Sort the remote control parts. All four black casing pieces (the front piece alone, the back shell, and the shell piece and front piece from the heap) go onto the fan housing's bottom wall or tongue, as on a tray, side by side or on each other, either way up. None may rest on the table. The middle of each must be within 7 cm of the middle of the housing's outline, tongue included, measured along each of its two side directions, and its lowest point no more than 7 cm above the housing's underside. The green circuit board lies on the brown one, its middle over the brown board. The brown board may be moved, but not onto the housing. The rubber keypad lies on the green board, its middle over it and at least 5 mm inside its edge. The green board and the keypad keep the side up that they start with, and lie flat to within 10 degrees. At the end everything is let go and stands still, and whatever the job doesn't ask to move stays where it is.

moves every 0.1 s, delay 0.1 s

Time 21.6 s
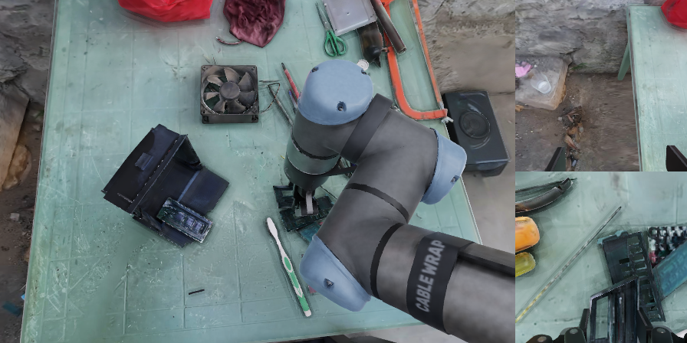C570 R527664296500600490505490401043 L377572277497588548600498509087

R409478505507535502490
R401492506507538502490
R405506505506535502490
R412515505506533501490
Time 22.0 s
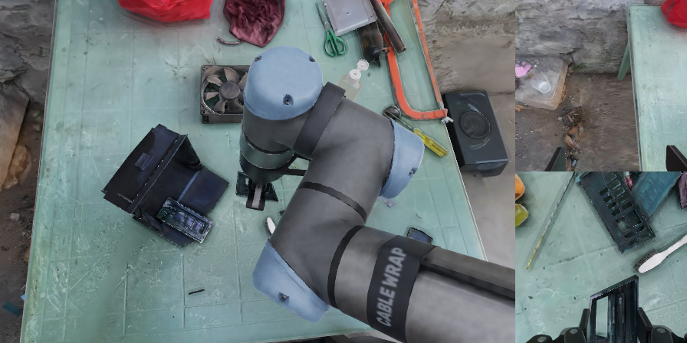C570 R507658298497600496478496403043 L377572277497588548600498509087

R431518504505526501490
R448518503504520500490
R467514502502513500490
R480509501501507500490
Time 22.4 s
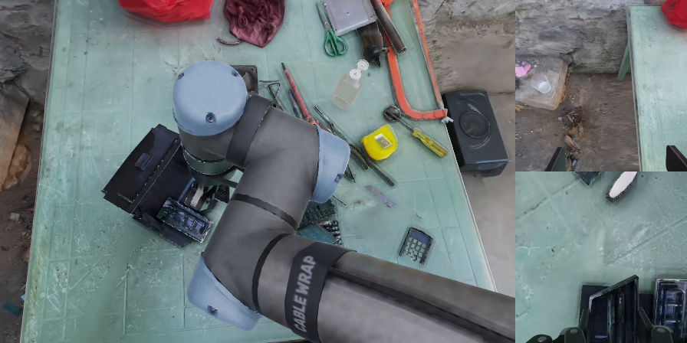C570 R490661299496600501456499410043 L377572277497588548600498509087

R489506500501504500490
R495503500
R497502500
R499502500
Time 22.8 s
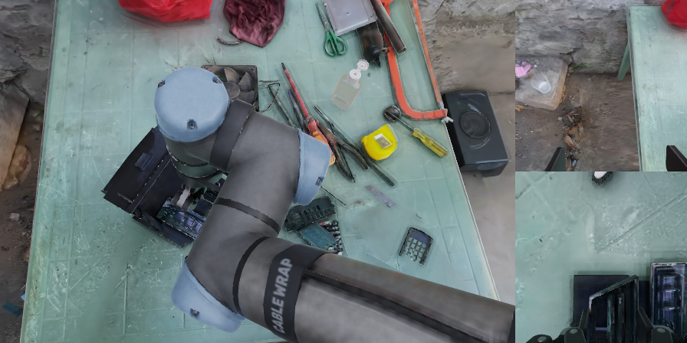C570 R486663300496600503451500413043 L377572277497588548600498509087

hold
hold
hold
hold
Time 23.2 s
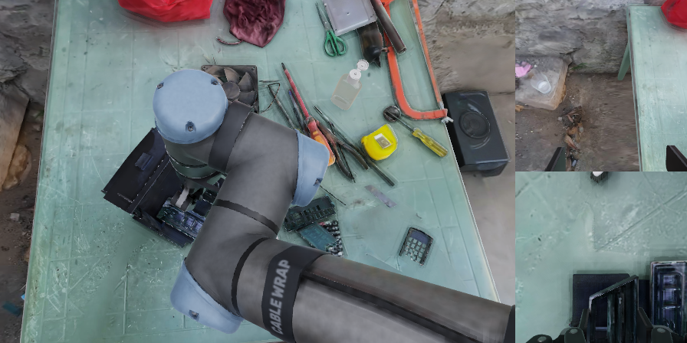C570 R486663300496600503451500413043 L377572277497588548600498509087

hold
R501503500
R501505500
R501511500
R500516500
R500519500
R500520500
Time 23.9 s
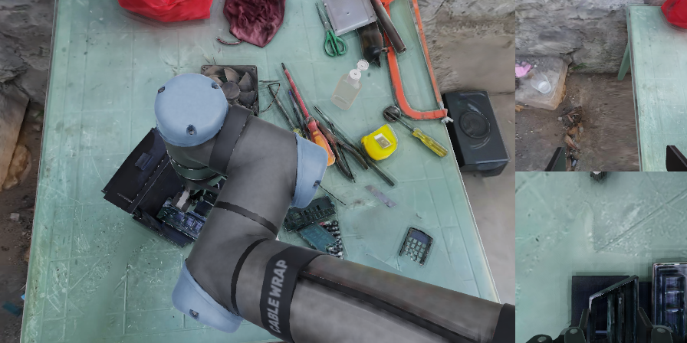C570 R486665300496600503451501413043 L377572277497588548600498509087

R500516500
R500512500
R500508500
R501504500
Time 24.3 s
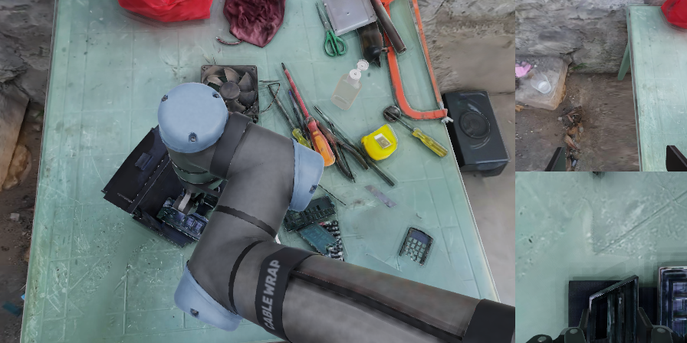C570 R486669300496600503451501413043 L377572277497588548600498509087

R501502500500499500514
R501501500500499500509
R500500500500499500509
R500500500500499500509
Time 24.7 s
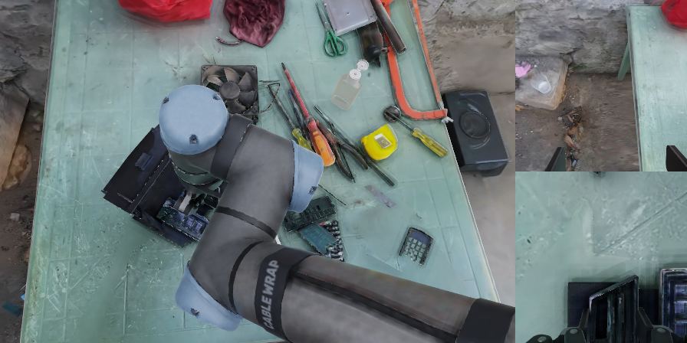C570 R486670300496600503452501413044 L377572277497588548600498509087

R500500500499500500507
hold
hold
hold
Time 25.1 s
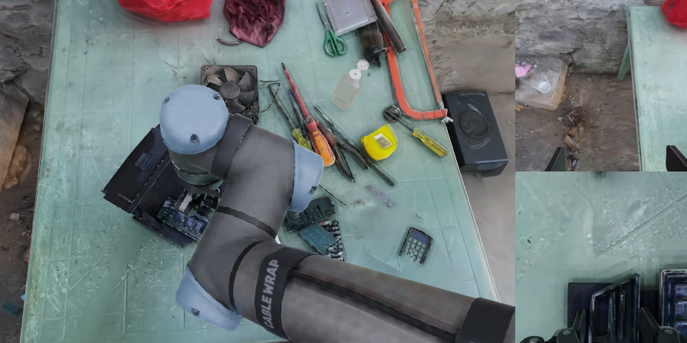C570 R486670300496600503452500412052 L377572277497588548600498509087

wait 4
R500498500
R500495500
R505489499500497500500
R510482499499494500500
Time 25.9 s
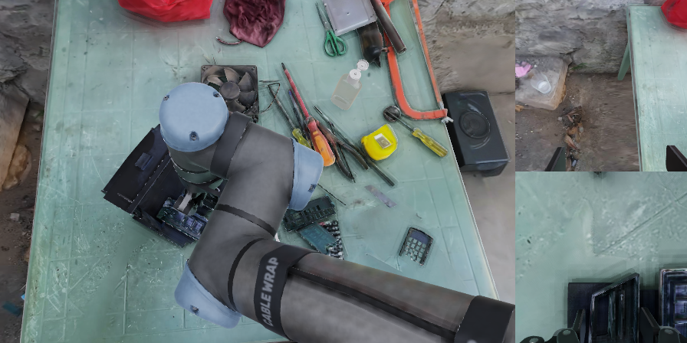C570 R486670300496600502452500412052 L377572277497588548600498509087

R528474498498486501500
R545471496496478501500
R569473494494468500508
R587476492493459500508
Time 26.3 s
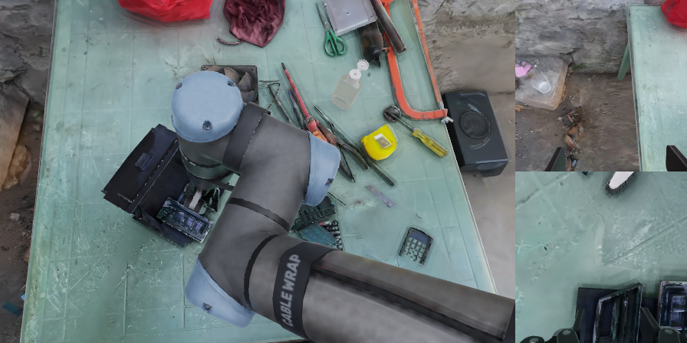C570 R491665299495600500461498408052 L377572277497588548600498509087

R601484491492454499508
R609490490492450498508
R607499490492452498500
R602505490492454497500
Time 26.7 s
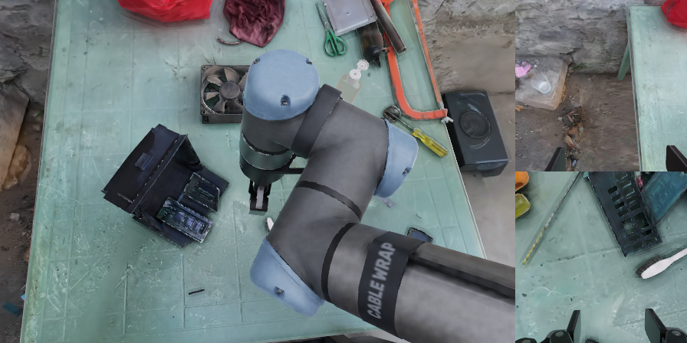C570 R514660297498600492496492400060 L377572277497588548600498509087

R585510491494462497500
R569514491495469497500
R548515493497479498500
R531515495498487499500
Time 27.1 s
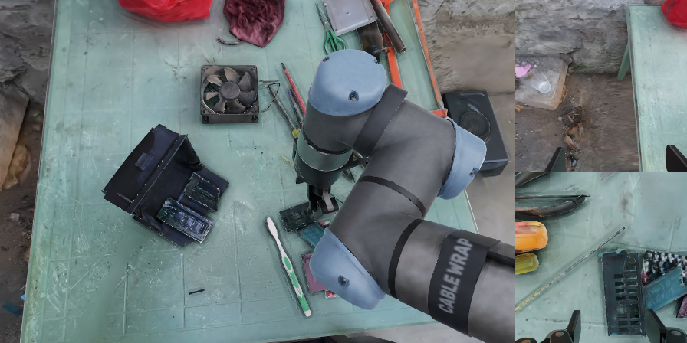C570 R535662295504599487528486405060 L377572277497588548600498509087

R518511496499492499500
R509507498500496500500
R505504499
R503502500
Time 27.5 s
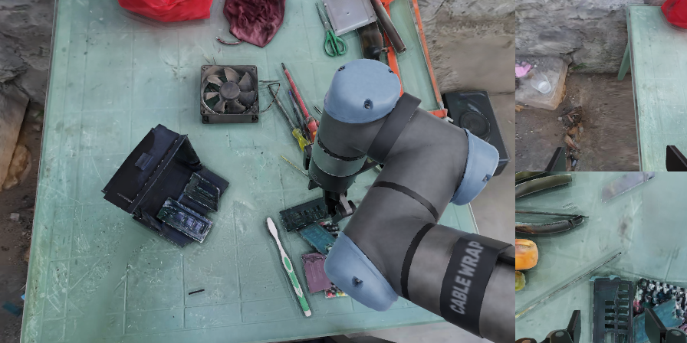C570 R541665294506599486536485408060 L377572277497588548600498509087

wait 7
R499502499
R500505499
R500511498
R501517497499501500500
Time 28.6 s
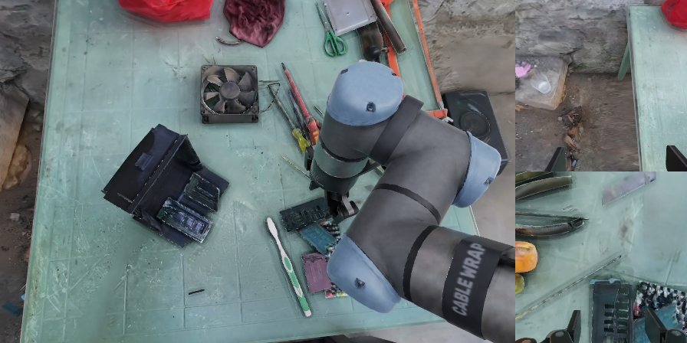C570 R541666294505599487537486408060 L377572277497588548600498509087

R501521496
R501522496
R501519497
R501515497
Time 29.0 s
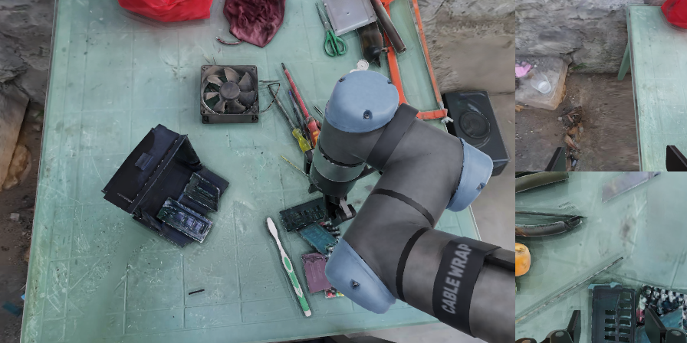C570 R541670293505599486536485408060 L377572277497588548600498509087

R500510498
R500506498
R500504499
R500502499
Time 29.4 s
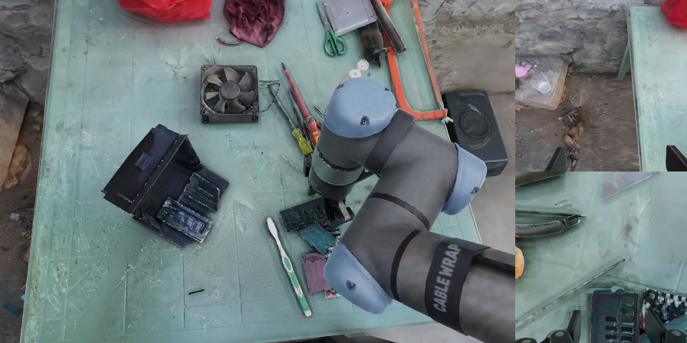C570 R542672293505599486536485408060 L377572277497588548600498509087

R500502499500500500474
R500501499500500500474
R500501499500500500474
hold
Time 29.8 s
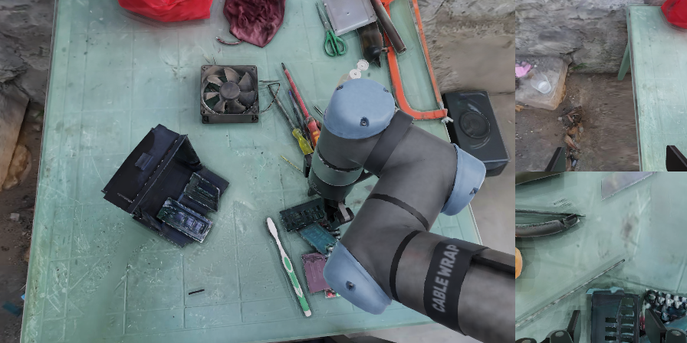C570 R542673293505599486536485408055 L377572277497588548600498509087

R500500500500500500484
R500500500500500500489
R500500500500500500489
R500498500500500500460
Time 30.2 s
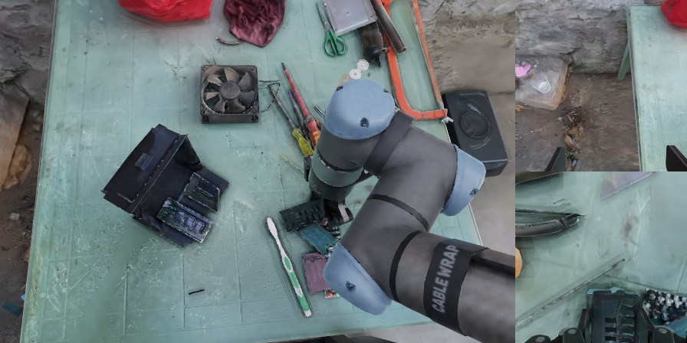C570 R542673293505599486536485408045 L377572277497588548600498509087

R500496500500500500460
R497487500500502500460
R493479501501505500490
R481468502502512501490
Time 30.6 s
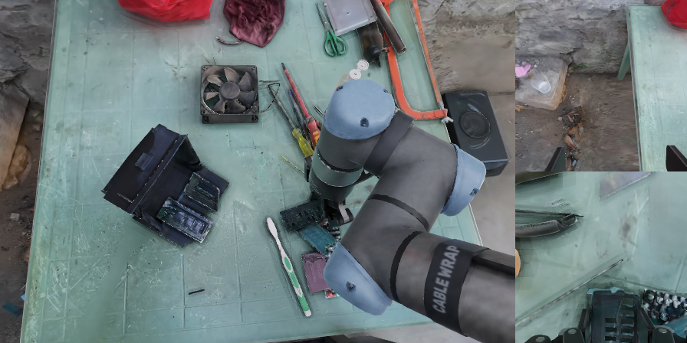C570 R542672292505599486535485408045 L377572277497588548600498509087

R470460504503518502490
R452458505504527503490
R437459506506533504490
R421468508507539504490
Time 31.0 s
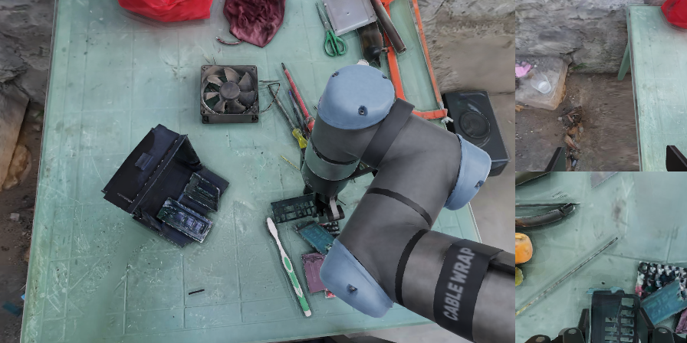C570 R535664293503599487523487403045 L377572277497588548600498509087

R409477508508542503490
R403489509508543502490
R401499509508544502490
R409506508507540501490
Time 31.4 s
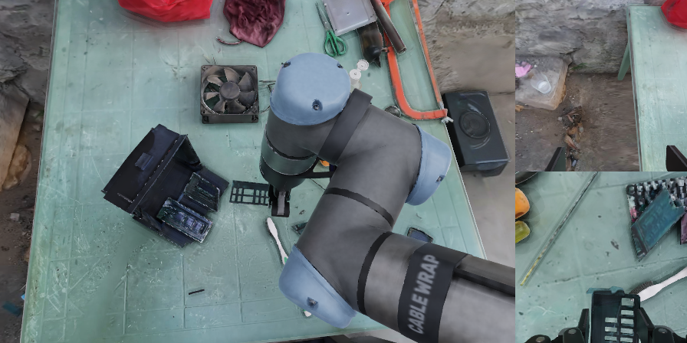C570 R515659295497600494489493401045 L377572277497588548600498509087

R417510508507536501490
R435510506505528501490
R451508505504521500490
R468505503503514500490
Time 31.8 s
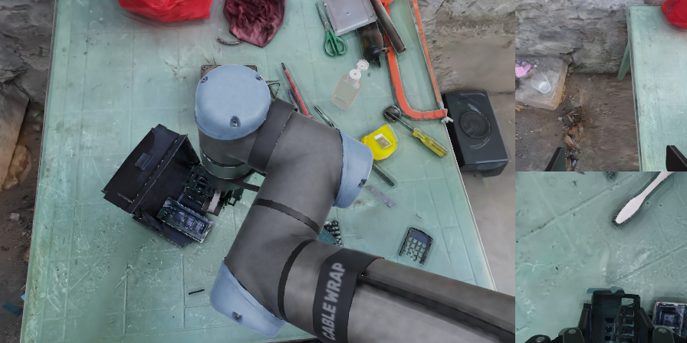C570 R495661297496600500460498408045 L377572277497588548600498509087

R481503502502508500490
R490501502501504500490
R495500502
R497499502
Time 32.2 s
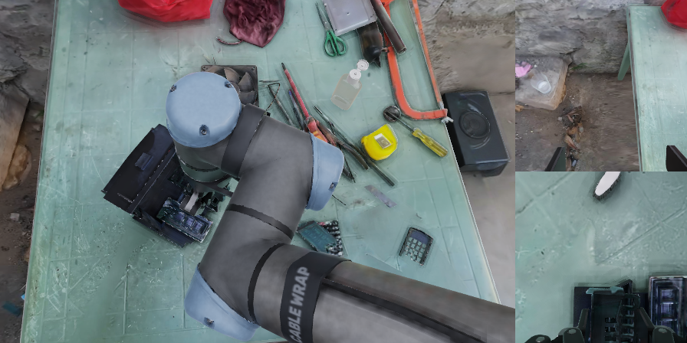C570 R489662298496600502452500412045 L377572277497588548600498509087

R499498501
R499498501
hold
hold
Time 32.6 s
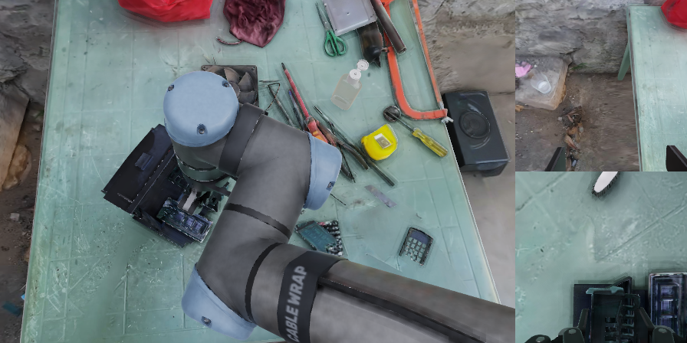C570 R489662298496600502452500412045 L377572277497588548600498509087

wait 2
R501503500
R501505500
R500511500
R501517500
R501520500
R501522500
R501518500
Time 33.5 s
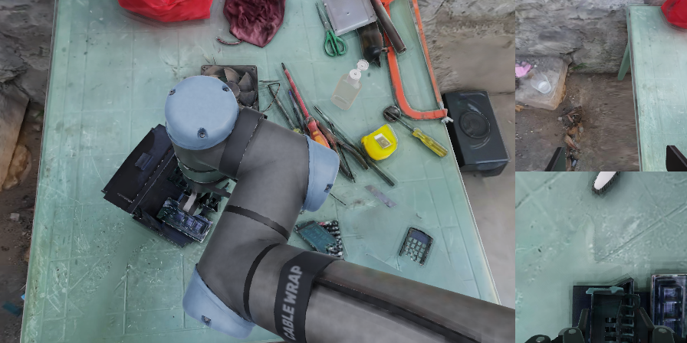C570 R489664298496600503452500412045 L377572277497588548600498509087

R501514500
R501510500
R501507500
R501505500500500500514
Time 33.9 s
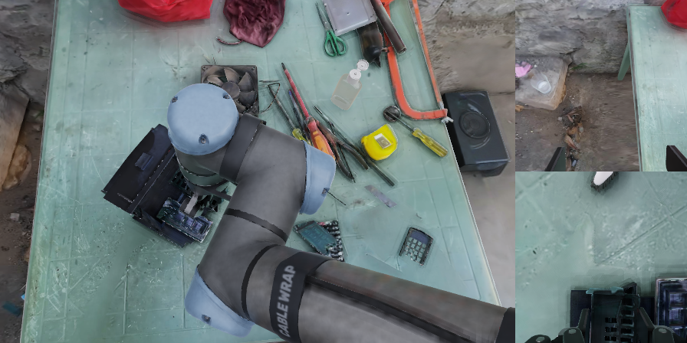C570 R489668298496600503452500412045 L377572277497588548600498509087

R501503500500500500509
R501502500500500500509
R501501500500500500509
R501501500500500500509
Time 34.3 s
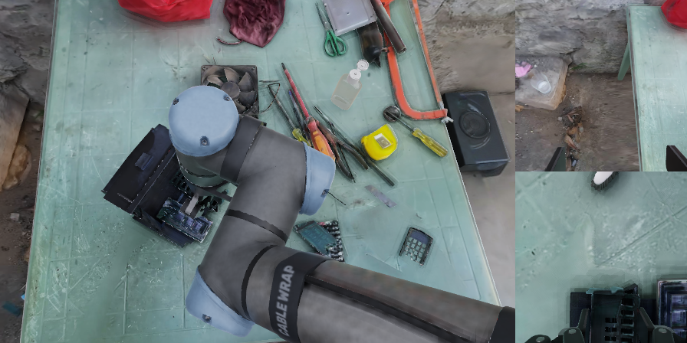C570 R489669298496600503452500412051 L377572277497588548600498509087

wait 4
R499497500
R499495500
R504490499500498500500
R509485498500496500500
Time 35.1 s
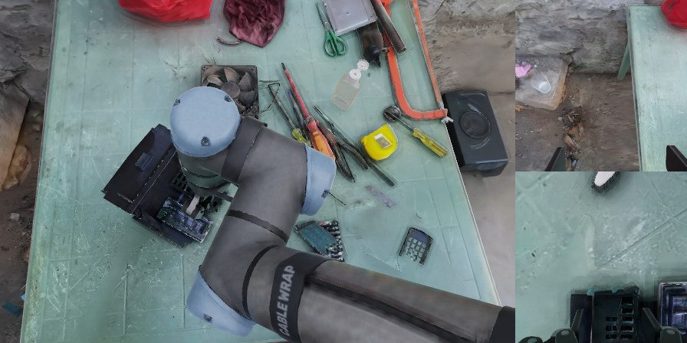C570 R489669298496600502452500412054 L377572277497588548600498509087

R524481494500488500500
R540479491500482500500
R561480486500472499506
R577481482500465499506
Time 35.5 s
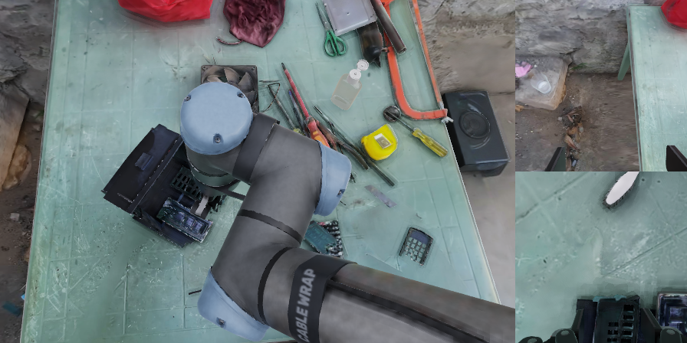C570 R494665297496600502459500409054 L377572277497588548600498509087

R590482479500459499506
R598483477499455499506
R602485476500453499500
R604488476500452499500
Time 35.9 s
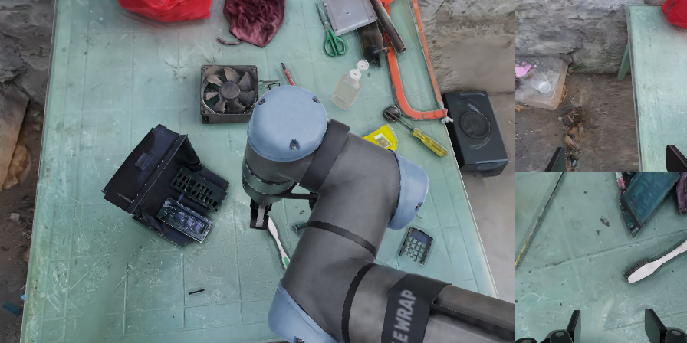C570 R514661292496600501490500400060 L377572277497588548600498509087

R606493475500452498500
R606497475500452498500
R606502475500452498500
R606507475500452499500
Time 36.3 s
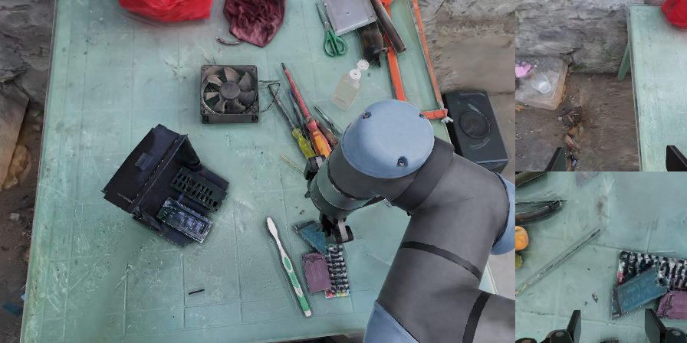C570 R539658286498600500530500405060 L377572277497588548600498509087

R605509475501452499500
R603510475501453499500
R596510477501456499500
R589510479501460499500
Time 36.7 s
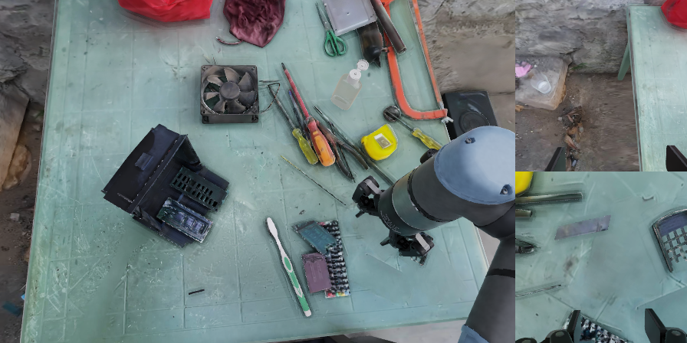C570 R565660280499600499565500424060 L377572277497588548600498509087

R571513483501468499500
R557515486501474499500
R537515491500483500500
R523515494500489500500
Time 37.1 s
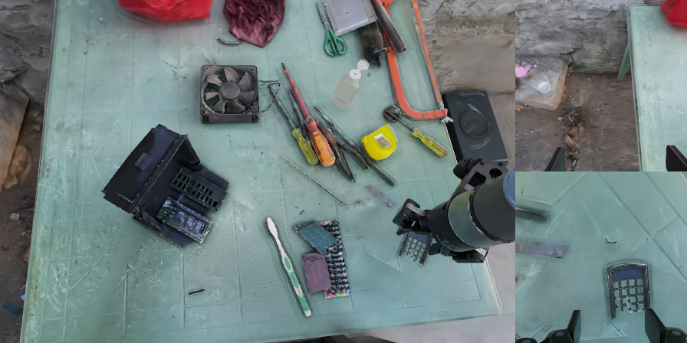C570 R583663275500600500584500446060 L377572277497588548600498509087

R512511497500494500500
R506507499
R503504499
hold
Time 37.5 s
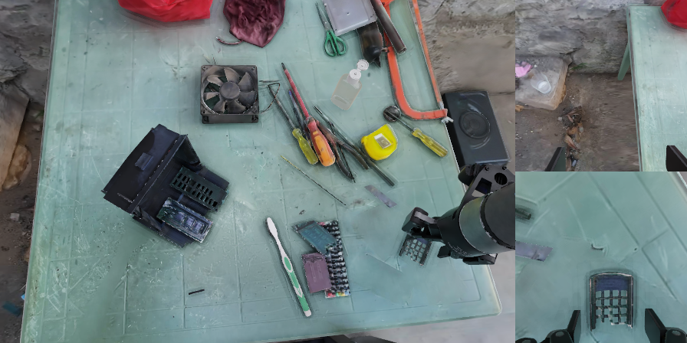C570 R587666274500600500587500451060 L377572277497588548600498509087

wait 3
R500502501
R500505501
R500511501
R500516501
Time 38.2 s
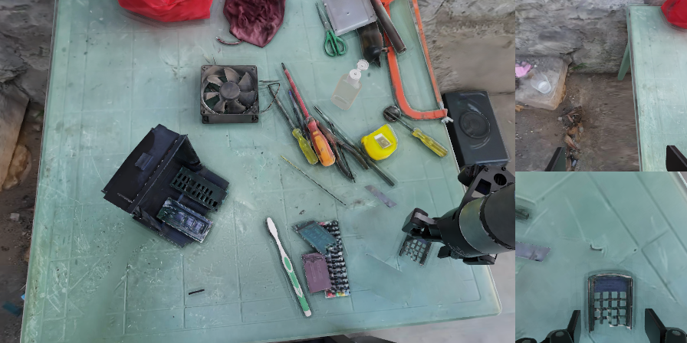C570 R587667274500600500588500452060 L377572277497588548600498509087

R500519501
R500520501
R500517501
R500513500
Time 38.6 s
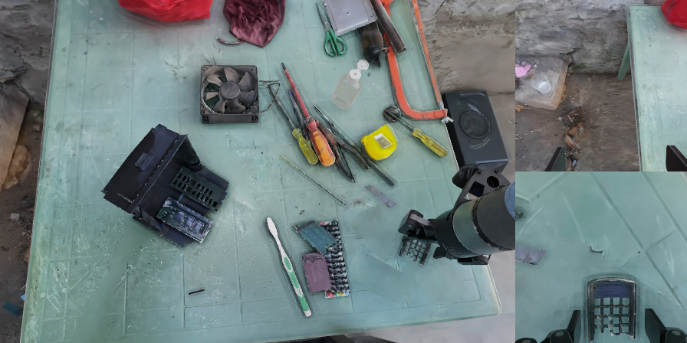C570 R587671275500600500588500452060 L377572277497588548600498509087

R500509500
R500505500
R500503500
hold
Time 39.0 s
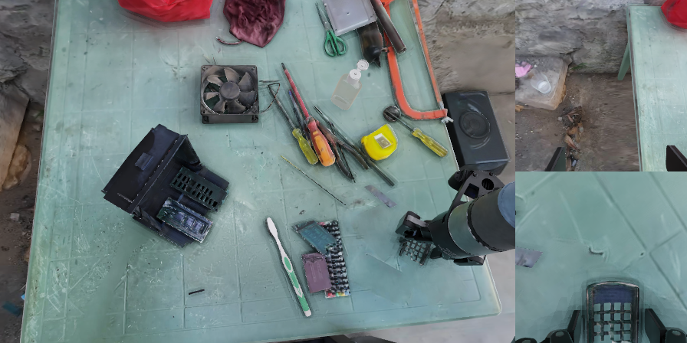C570 R587673275500600500588500452060 L377572277497588548600498509087

R499501500500500500474
R499500500500500500474
R500500500500500500474
hold
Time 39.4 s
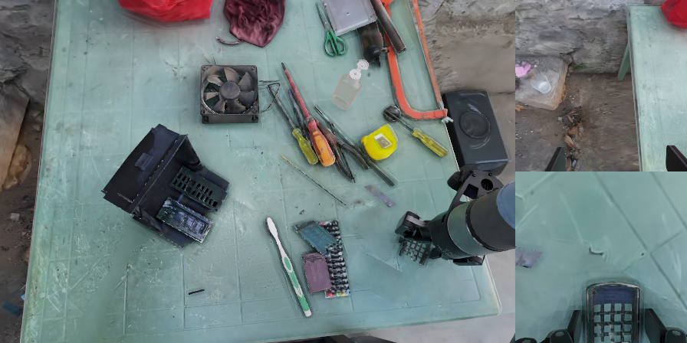C570 R587674275500600500588500452055 L377572277497588548600498509087

R500499500500500500484
R500499500500500500489
R500500500500500500489
R500497500500500500460
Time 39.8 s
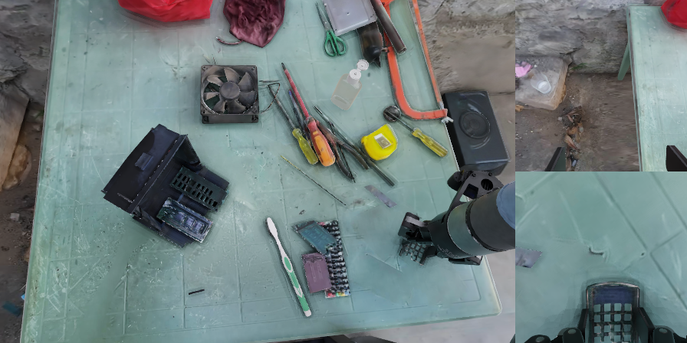C570 R587674275500600500588500452046 L377572277497588548600498509087

R499495500500500500460
R496486501500503500460
R492478501500505500490
R480468502500512500490
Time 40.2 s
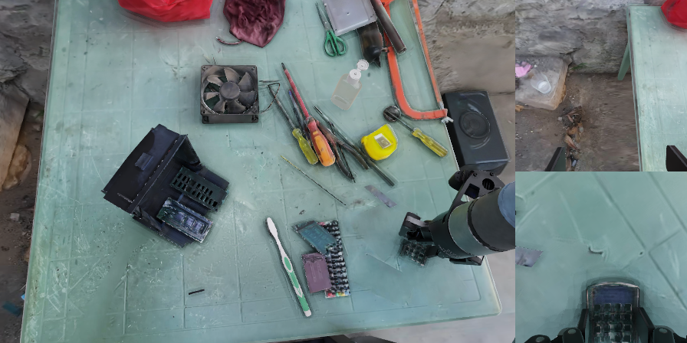C570 R587672275500600500587500451045 L377572277497588548600498509087

R469460503500518500490
R449460505499526501490
R433462506499532501490
R416469507499537501490
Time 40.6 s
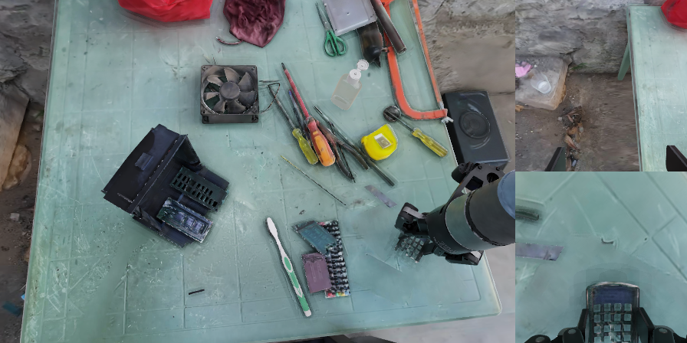C570 R580664276500600500580500440045 L377572277497588548600498509087

R404475507499540501490
R396480507499542501490
R391484508499543501490
R388489508499543501490
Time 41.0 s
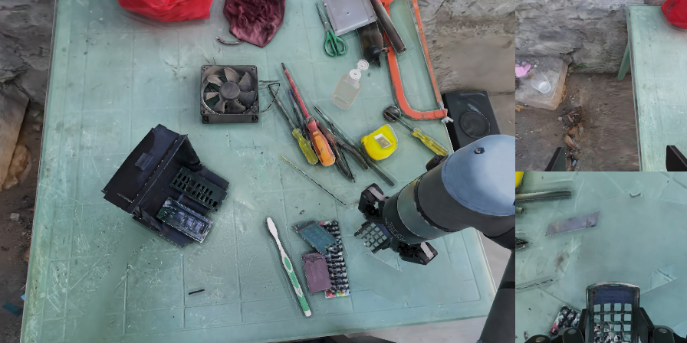C570 R559657278499600499557500418045 L377572277497588548600498509087

R387493508500544502490
R386499508500544502490
R386503508500544502490
R387508508500544502490
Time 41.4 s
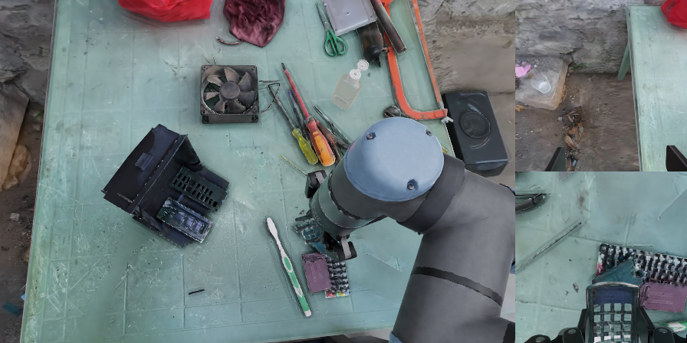C570 R532655280498600499523500403045 L377572277497588548600498509087

R387511508500544502490
R390513508500543501490
R392514508500542501490
R403514508500538501490
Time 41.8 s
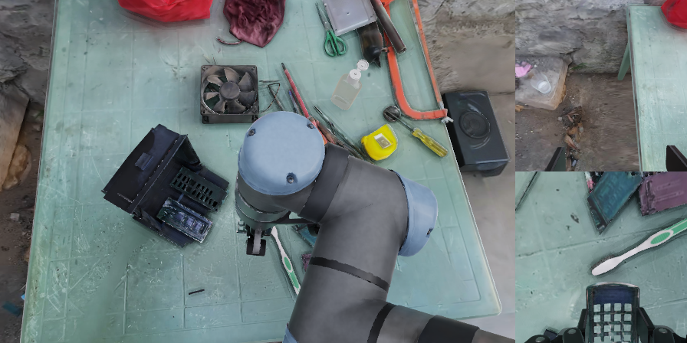C570 R506657283496600501487500401045 L377572277497588548600498509087

R413513507500534501490
R432511505500526501490
R449509504500520501490
R467506502500513500490
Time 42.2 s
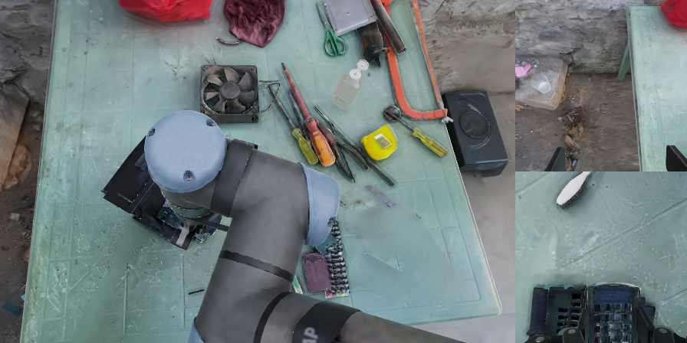C570 R484660285496600502459500409045 L377572277497588548600498509087

R481504502500507500490
R490503501500504500490
R495502501
R497501500
